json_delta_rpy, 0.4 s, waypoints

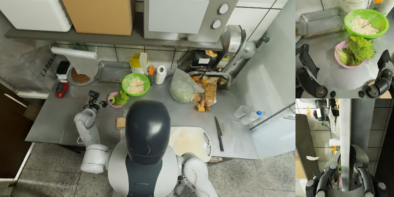R 115 -332 9, 96 -30 -1, -1 0 -100, 12. L 457 344 255, 93 -27 -26, -28 -96 -2, 121. Camera -81 -15 1167, 51 3 -86, 7 -100 1

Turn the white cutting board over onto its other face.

{"right": {"position": {"x": -0.1, "y": 2.0, "z": -2.0}, "rotation": {"roll": -0.8, "pitch": -0.1, "yaw": 0.7}, "grip": 0.34}}
